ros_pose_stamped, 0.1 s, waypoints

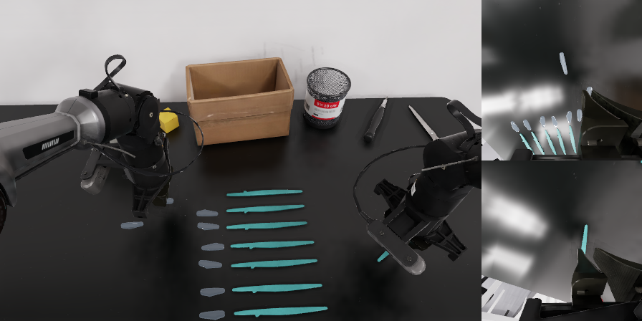R 284 -233 41, 4 -5 -100, 81 59 0, 23. L 362 173 44, 1 -1 -100, 99 -13 1, 8. Camera 22 29 593, 61 0 -79, -1 -100 -1
right_pose: {position: {x: 0.2838, y: -0.2328, z: 0.0411}, orientation: {x: 0.454, y: 0.890, z: -0.016, w: 0.029}}
right_gripper: {position: 0.0231}
left_pose: {position: {x: 0.3622, y: 0.1726, z: 0.0443}, orientation: {x: 0.751, y: 0.660, z: 0.003, w: 0.006}}
left_gripper: {position: 0.0076}

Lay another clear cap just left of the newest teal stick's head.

right_pose: {position: {x: 0.2878, y: -0.2328, z: 0.0111}, orientation: {x: 0.460, y: 0.887, z: -0.012, w: 0.032}}
right_gripper: {position: 0.0226}
left_pose: {position: {x: 0.3918, y: 0.1024, z: 0.0343}, orientation: {x: 0.747, y: 0.665, z: 0.001, w: 0.004}}
left_gripper: {position: 0.0000}
